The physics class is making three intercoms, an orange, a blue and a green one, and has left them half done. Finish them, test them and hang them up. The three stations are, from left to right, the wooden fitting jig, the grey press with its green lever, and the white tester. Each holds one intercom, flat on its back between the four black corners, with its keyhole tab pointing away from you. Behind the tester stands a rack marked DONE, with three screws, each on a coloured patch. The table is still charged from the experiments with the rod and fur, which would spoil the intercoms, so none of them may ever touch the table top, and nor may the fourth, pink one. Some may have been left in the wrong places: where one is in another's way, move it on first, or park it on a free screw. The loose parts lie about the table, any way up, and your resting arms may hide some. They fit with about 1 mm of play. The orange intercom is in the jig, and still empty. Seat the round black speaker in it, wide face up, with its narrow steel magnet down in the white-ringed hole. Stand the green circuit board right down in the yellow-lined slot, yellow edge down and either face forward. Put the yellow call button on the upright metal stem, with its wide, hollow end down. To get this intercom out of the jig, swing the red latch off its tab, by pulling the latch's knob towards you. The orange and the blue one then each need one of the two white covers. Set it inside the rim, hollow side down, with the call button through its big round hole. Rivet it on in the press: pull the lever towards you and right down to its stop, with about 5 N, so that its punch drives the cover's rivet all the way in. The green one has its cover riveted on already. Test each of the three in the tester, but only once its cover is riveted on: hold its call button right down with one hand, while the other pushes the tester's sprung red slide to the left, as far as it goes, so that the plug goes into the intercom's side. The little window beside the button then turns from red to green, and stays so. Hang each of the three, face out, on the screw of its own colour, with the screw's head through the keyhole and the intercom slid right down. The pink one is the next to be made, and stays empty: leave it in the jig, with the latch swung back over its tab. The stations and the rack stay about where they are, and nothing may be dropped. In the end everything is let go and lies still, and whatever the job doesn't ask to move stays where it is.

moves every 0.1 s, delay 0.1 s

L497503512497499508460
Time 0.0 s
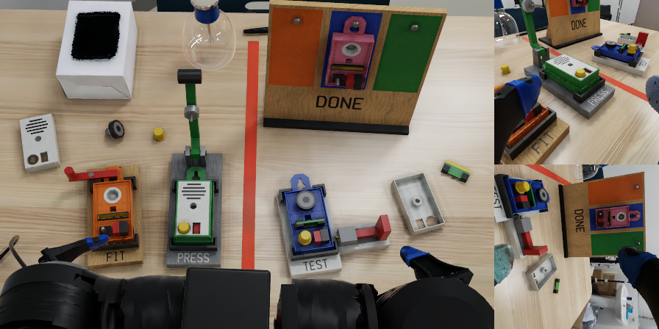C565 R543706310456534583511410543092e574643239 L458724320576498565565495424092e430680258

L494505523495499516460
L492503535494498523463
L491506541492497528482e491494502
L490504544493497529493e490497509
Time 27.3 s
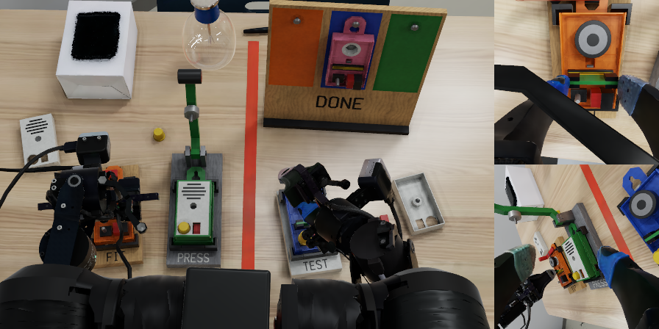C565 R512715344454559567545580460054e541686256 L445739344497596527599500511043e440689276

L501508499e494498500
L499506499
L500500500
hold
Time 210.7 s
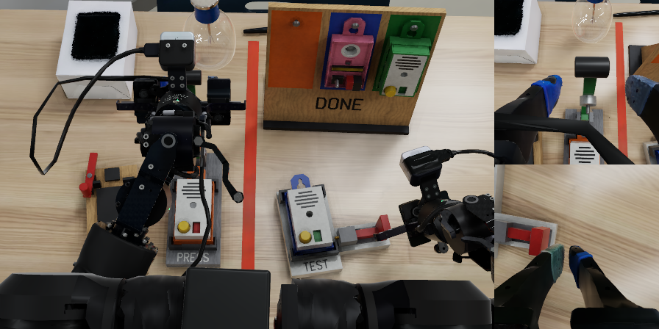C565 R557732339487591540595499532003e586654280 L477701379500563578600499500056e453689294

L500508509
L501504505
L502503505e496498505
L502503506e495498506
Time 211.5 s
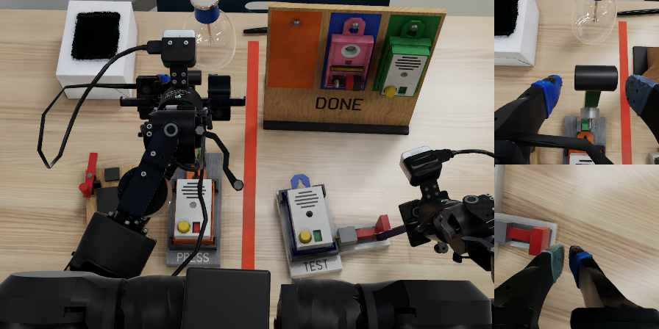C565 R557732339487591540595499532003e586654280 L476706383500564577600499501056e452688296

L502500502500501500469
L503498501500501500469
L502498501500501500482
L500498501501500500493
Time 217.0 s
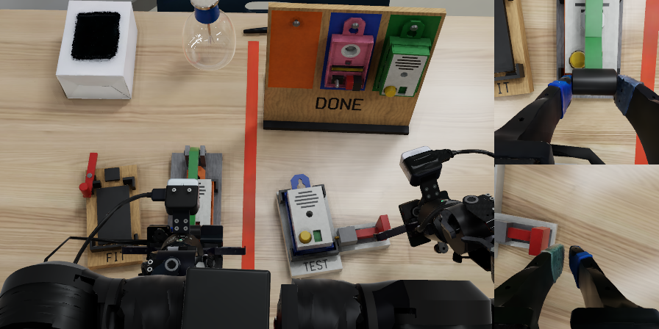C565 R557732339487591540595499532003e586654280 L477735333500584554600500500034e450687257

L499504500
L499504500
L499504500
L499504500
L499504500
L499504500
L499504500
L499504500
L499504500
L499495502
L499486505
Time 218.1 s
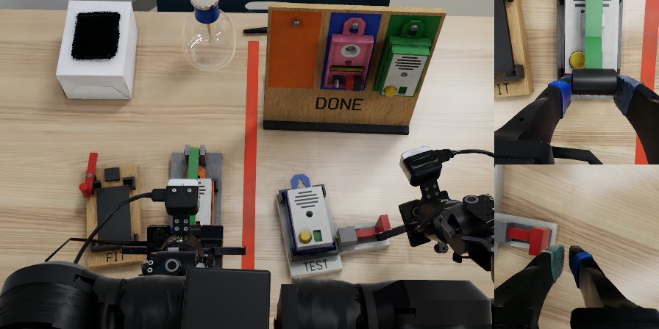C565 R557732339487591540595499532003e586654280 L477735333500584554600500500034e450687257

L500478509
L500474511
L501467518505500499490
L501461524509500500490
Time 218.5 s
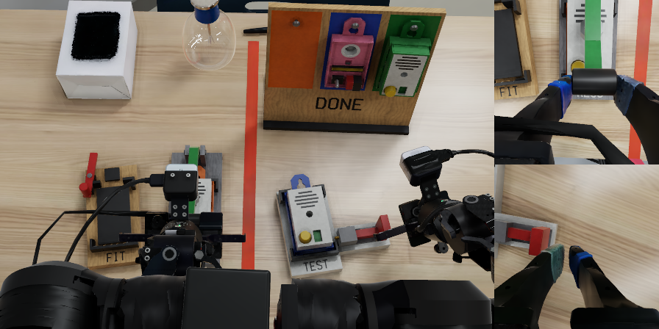C565 R557732339487591540595499532003e586654280 L477727336500585553600500500034e451688261

L500460531513500500490
L499463535516500500490
L499470536513500499490
L499475537510500499490
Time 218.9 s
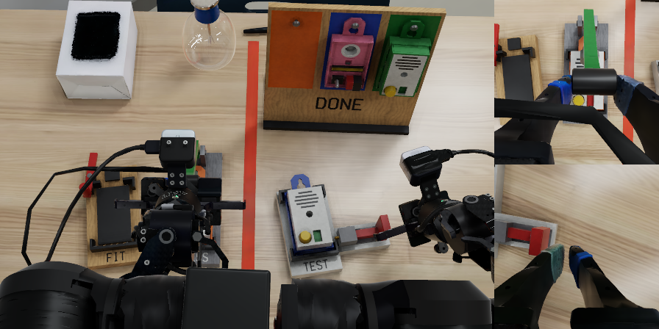C565 R557732339487591540595499532003e586654280 L477714347501576565600500500034e451690267

L500482528507500500490
L501487529505500500490
L500488534504500500490
L500489531504500499490
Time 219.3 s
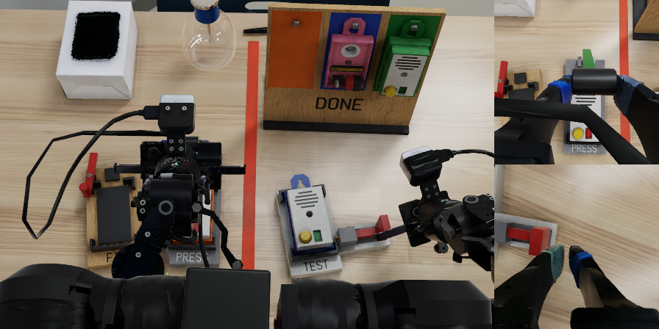C565 R557732339487591540595499532003e586654280 L477708357501570571600500499034e453691275

L500494531503500499490e496497529
L500496532503500500490e495496529
L500497530
L500498518
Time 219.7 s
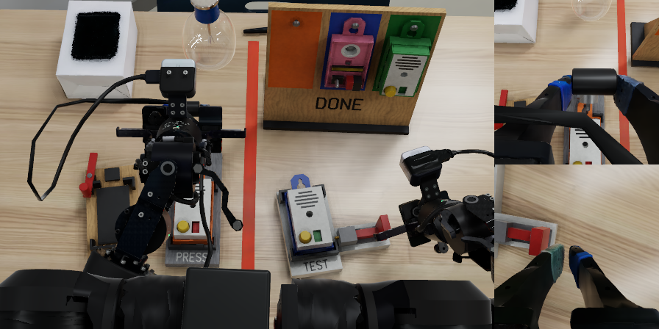C565 R557732339487591540595499532003e586654280 L477705371501567574600499499034e453691287

L500500515502500500490
L500502515
L499502515e495496512
L499502512e494496511
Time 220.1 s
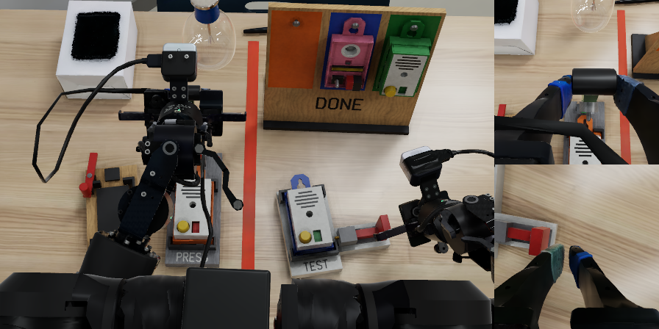C565 R557732339487591540595499532003e586654280 L477706377501565576600500499034e453690291

L499501510501500500490
L499501509
L500502508
L500502508501500499490
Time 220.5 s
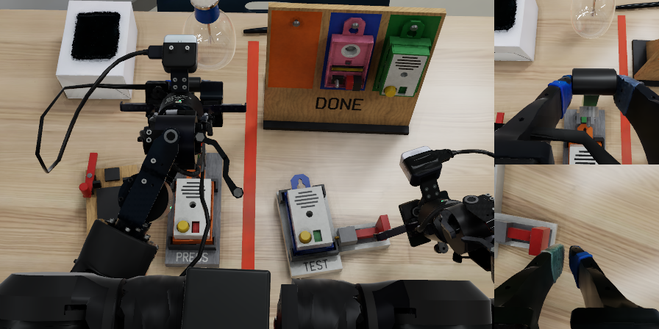C565 R557732339487591540595499532003e586654280 L477706381501565576600500499034e453689295

L500501508
L500501505e495497506
L500500503e494498504
hold
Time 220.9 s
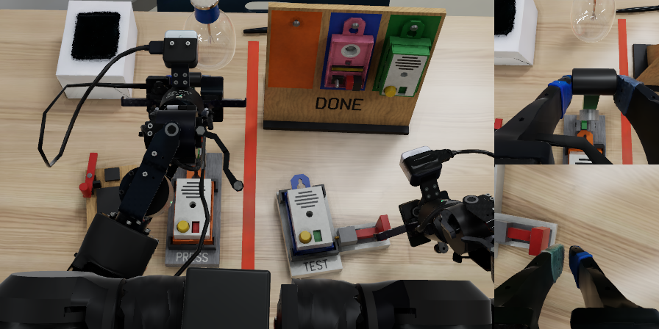C565 R557732339487591540595499532003e586654280 L477707383501564577600499499034e453688296

hold
hold
hold
hold
hold
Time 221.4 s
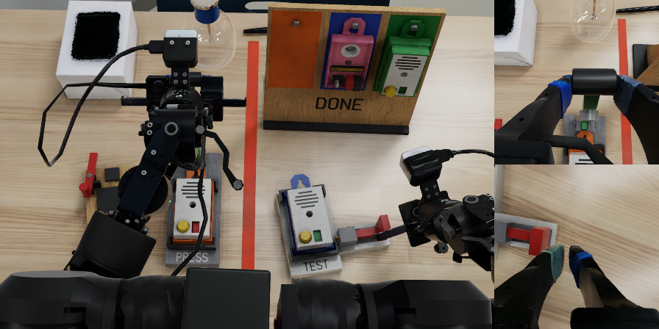C565 R557732339487591540595499532003e586654280 L477707383501565576600499499034e452688297

hold
R492491513506503501540 L500499500501500500517
R484482525511506502540 L500500500501500500517
R475472538518508504540 L500501499499500501512
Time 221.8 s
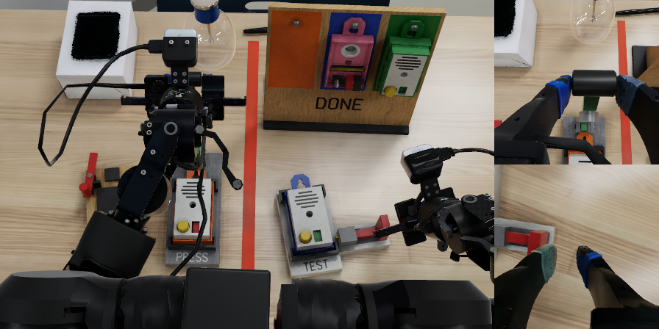C565 R558732340489590542595498530017e586654280 L477707383501564577600499499037e452688297

R472465546522509505537 L500502498
R471462547523510505525 L499495492
R471461547523510504510 L499491485
R471462547522510504500 L500488481
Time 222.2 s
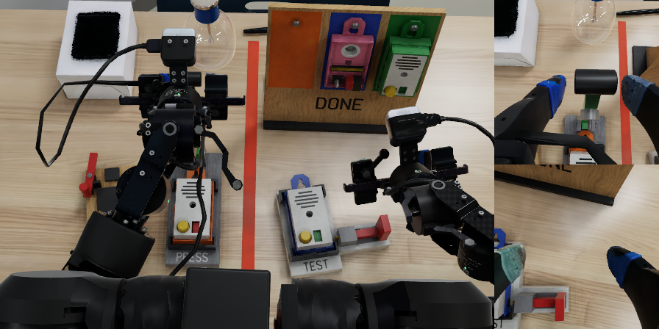C565 R547718359494572569599496513072e582661284 L476705382501564577600499500049e451688296

R472463547522510505500e471535515 L500490480
R476469542520509505500e468534514 L500494488
R481477535516509505500 L500500495
R489491529508506503500 L500502498
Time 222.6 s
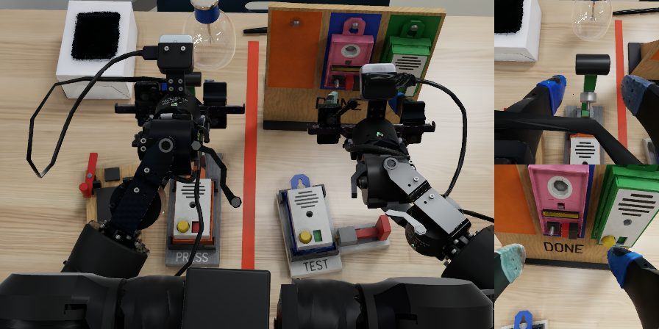C565 R537704377501547588600498500072e572673290 L476700377501563578600499500049e449689294

R493495528505502501500 L500502498
R498501518e482511505 L500502498
R498502510e485512499 L500502498
R500503503 L500502499
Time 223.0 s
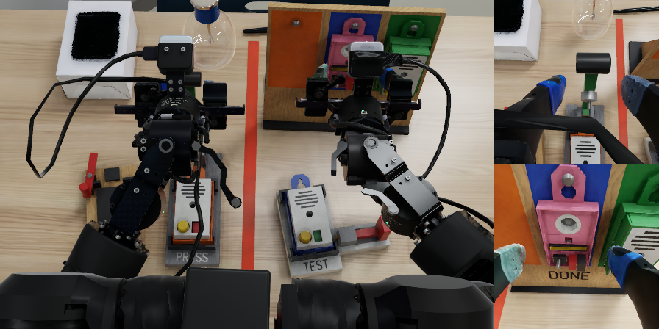C565 R535702386503541591600499497072e565677294 L476701377501564577600499500049e449689294

R501503500 Le504502497
Le504501497
R499502499
R499502499
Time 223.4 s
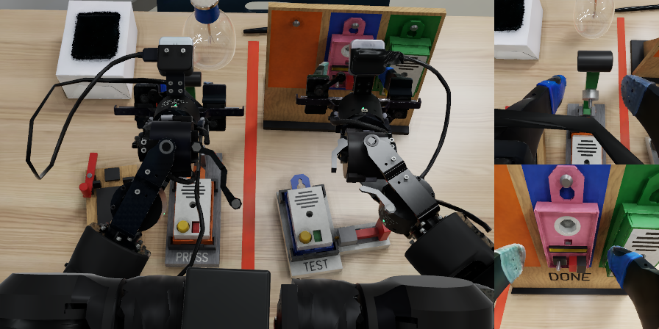C565 R535702386504541591600500496072e563678294 L476701376500564577600500500049e450689293

R499502499
hold
hold
hold
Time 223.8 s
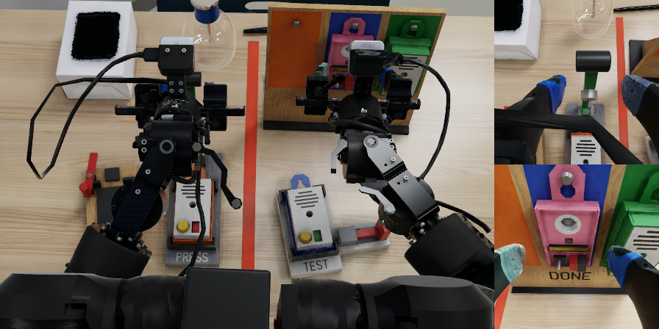C565 R535702386503542591600500496072e563679294 L476701376501564577600500499049e450689293

hold
R500503507500501501500
R500504513
R500502515
R501498512
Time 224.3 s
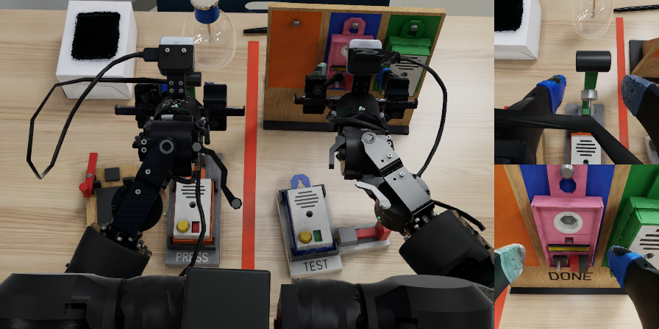C565 R535705388504543590600500496072e561679295 L476701376501564577600500500049e450689293

R500499509e489505502
R500500509e488506501
R500502508
R501504507
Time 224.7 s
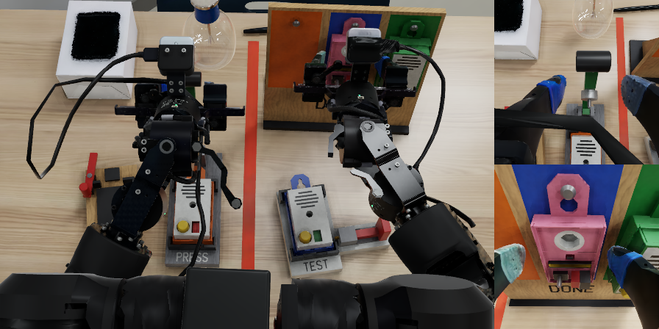C565 R535705392504542591600501496072e558680297 L476701376501564577600500500049e450689293

R501501508
R501497508
R500497505501500501460
R500497503501500501460
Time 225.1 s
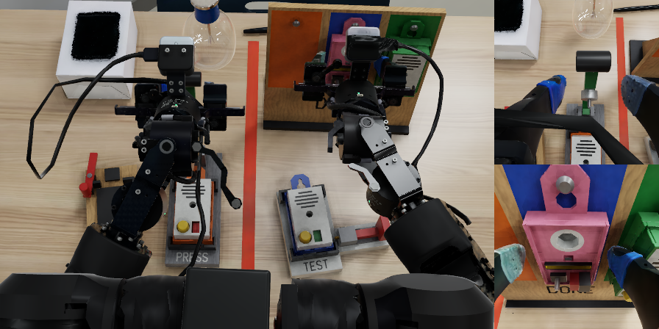C565 R535707394504543590600501496066e556681298 L476701376501564577600500500049e450689293

R500496503501500501460
R500496503501500501460
R500496502501500500460
R500496502
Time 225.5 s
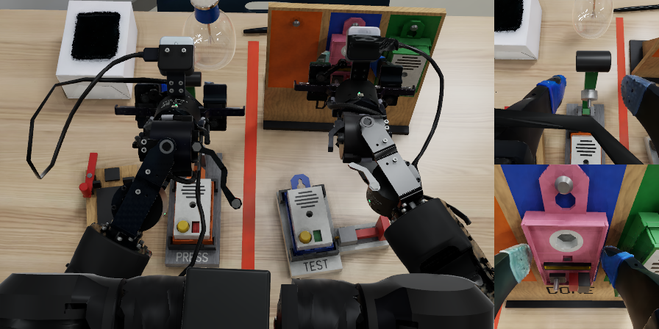C565 R535707394504543590600501496060e556681298 L476701376501564577600500500049e450689293

R500496502
R500496502
R500496502
R500496502
R500496502
R500496502
R500497502
R501493503
R502489503
R502488502
R501487502
R502491502
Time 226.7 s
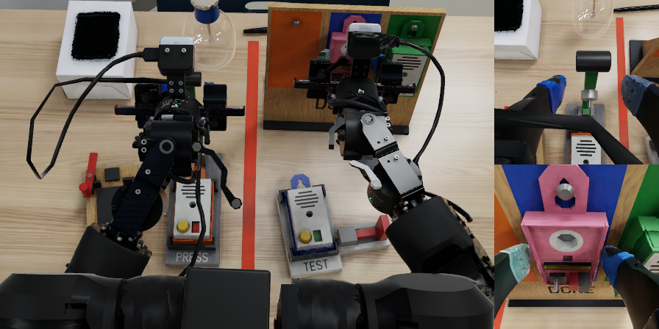C565 R535705394503544590600501496060e557680299 L476701376501564577600500500049e450689293

R501494502
R502495502
R502495502
R502495502
R502495502
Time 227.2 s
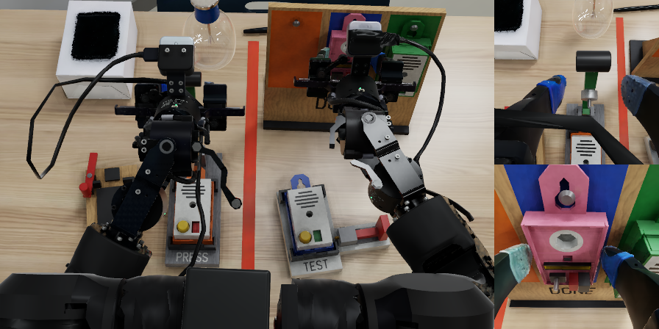C565 R535704394503544590600502496060e557680299 L476701376501564577600500500049e450689293

R501497501
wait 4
R500500499
R500500497
R500501495
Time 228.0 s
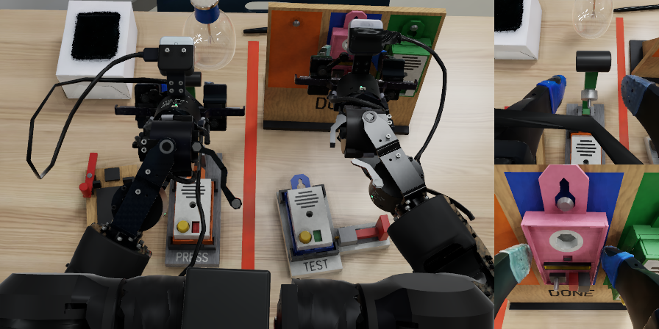C565 R535703395503542590600502496060e557680299 L476701376501564577600500500049e450689293

R500502494
R500504495
R500504497e495505495
R500505498e493506495
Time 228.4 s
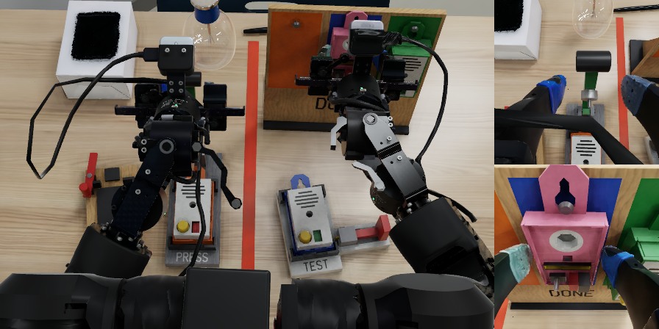C565 R535702394503542591600501496060e558680298 L476701376501564577600500500049e450689293

R501505498
R500505498
R500505499
R501505499
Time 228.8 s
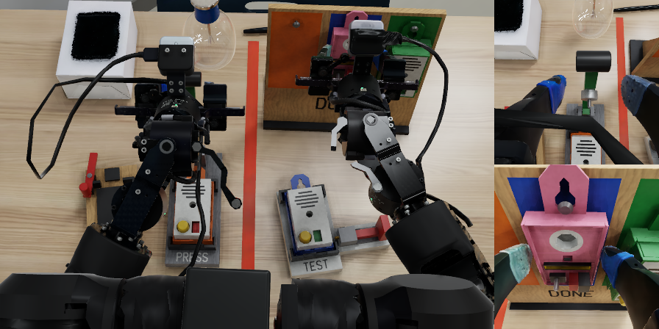C565 R535702394503541591600501496060e556681297 L476701376501564577600500500049e450689293

R501505499
R500505499
R500505499
R500505500
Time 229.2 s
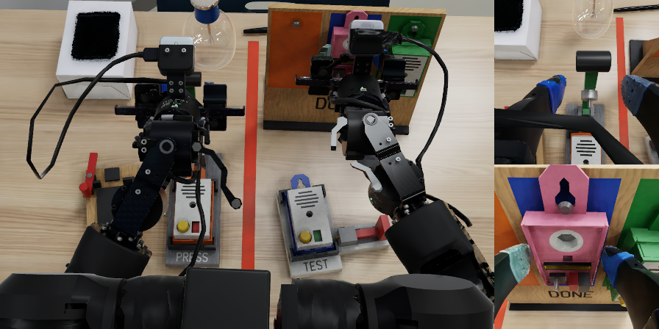C565 R535702394503541591600501496060e556681298 L476701376501564577600500500049e450689293

R500505500
R500500500500500500490
R500500500
hold
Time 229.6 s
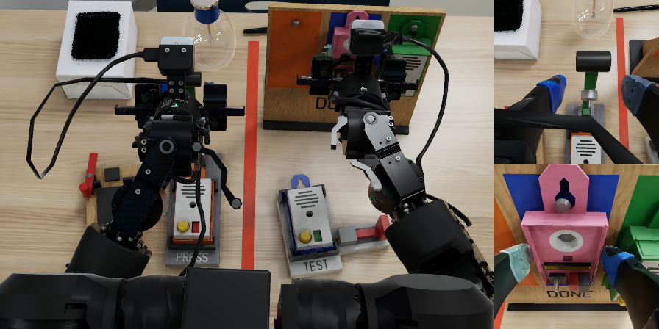C565 R536703395504542591600501496060e556681298 L476701376501564577600500500049e450689293

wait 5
R500502499
R500502499
R499503499
R499503499
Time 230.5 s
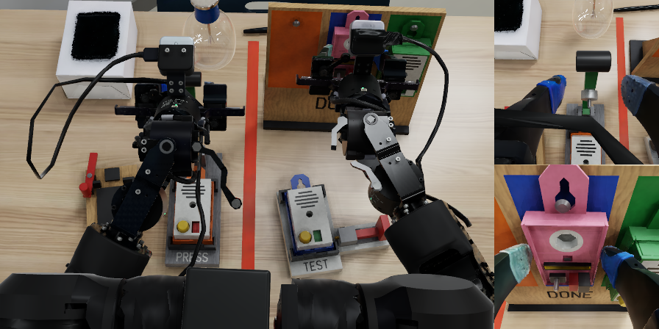C565 R536703394503541591600501496060e556681298 L476701376501564577600500500049e450689293

R499502499
R498502499
R499502499
R498502499
R498502499
R498502499
R499502499
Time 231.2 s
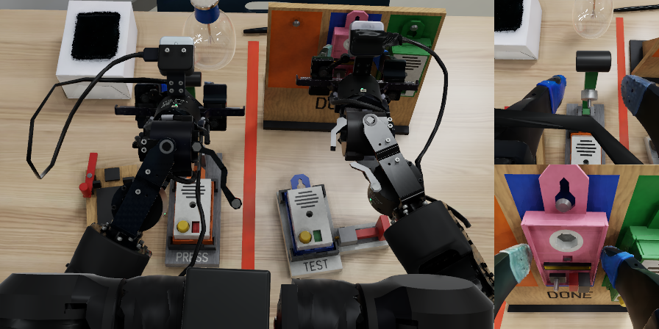C565 R535703394504541591600501496060e556681297 L476701376501564577600500500049e450689293

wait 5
R500501499
R501501498
R502501496
R501499495
R501498495
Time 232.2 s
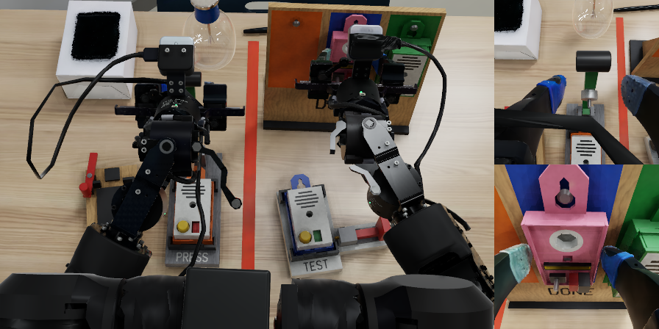C565 R535704394503541591600501496060e556682297 L476701376501564577600500500049e450689293

R501499497
R502498500e496503498
R502498500e496503498
R499498500
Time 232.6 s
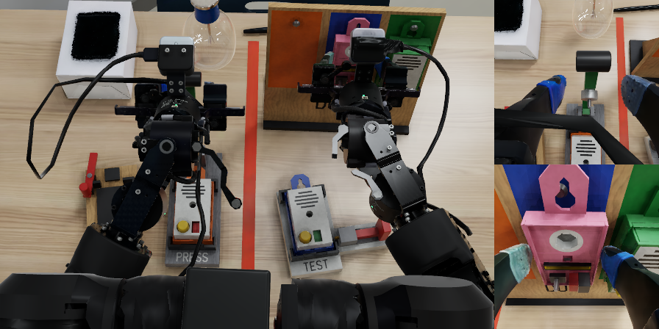C565 R536704392504541591600500495060e556682295 L476701376501564577600500500049e450689293

R498499500
hold
hold
R497497490 L487499495504504506530
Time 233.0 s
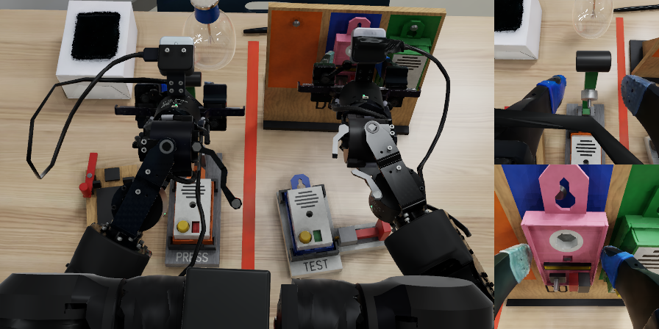C565 R536704392504541591600501495060e556682294 L476701376501564577600500500049e449689292

R495496480 L474498491507509512530
R484501468496501510490 L464501484510512518518
R475506462493502520490 L461503480513514522500
R466508460492502528490e477516464 L471507476515514524500
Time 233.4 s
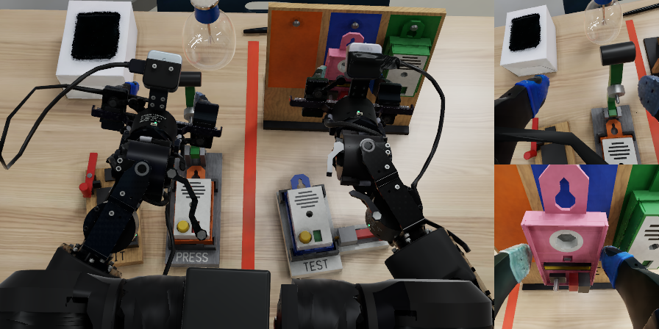C565 R531704383500545589599510495060e555684288 L468699373502553585598517487079e440688285

R464509461491503531490e468516461 L480511474516512524500
R464510461490504533490 L491514472517513523500
R465510461490504532490 L495515471517513522500
R465510461491504532490 L497517471517513522500
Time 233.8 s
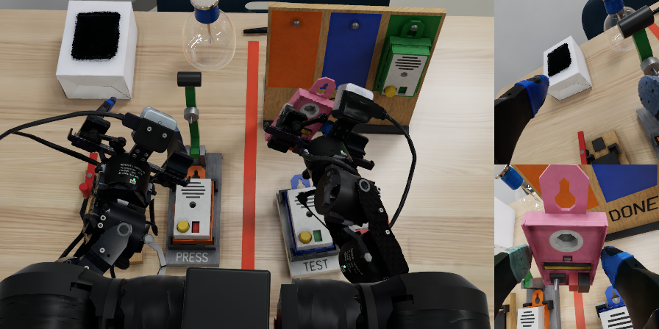C565 R516708367482553583585550487060e546689274 L461700365505527596584551481079e428682270

R464510461491503532490 L499516472517513521500
R470509466491503527490 L501516472517513521500e501494479
R475508472492503523490 L501514473518513521500e507499481
R487503485497502513490 L508517469517513518500
